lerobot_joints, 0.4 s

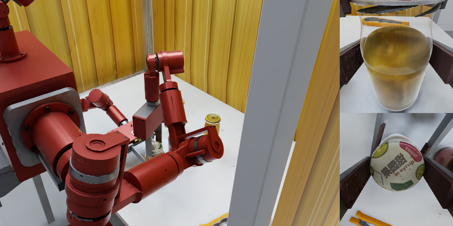R joints 166 -102 -133 -74 55 130 -50, 322 -83 126, 0 0 -100, 89 45 0, 57. L joints -91 -99 133 -101 -50 55 54, 322 -89 76, 7 -96 -26, -100 -7 1, 63. Camera -122 -747 815, 50 65 -57, 79 -61 0
{"right_j1.pos": 165.5, "right_j2.pos": -102.3, "right_j3.pos": -133.3, "right_j4.pos": -73.8, "right_j5.pos": 54.8, "right_j6.pos": 130.2, "right_j7.pos": -50.2, "right_grip.pos": 61, "left_j1.pos": -91.0, "left_j2.pos": -99.3, "left_j3.pos": 132.8, "left_j4.pos": -100.6, "left_j5.pos": -50.1, "left_j6.pos": 54.5, "left_j7.pos": 54.5, "left_grip.pos": 67}

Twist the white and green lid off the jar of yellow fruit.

{"right_j1.pos": 165.6, "right_j2.pos": -104.3, "right_j3.pos": -128.4, "right_j4.pos": -73.4, "right_j5.pos": 50.2, "right_j6.pos": 134.1, "right_j7.pos": -61.7, "right_grip.pos": 18, "left_j1.pos": -90.8, "left_j2.pos": -99.5, "left_j3.pos": 133.2, "left_j4.pos": -101.1, "left_j5.pos": -49.5, "left_j6.pos": 54.6, "left_j7.pos": 54.1, "left_grip.pos": 23}
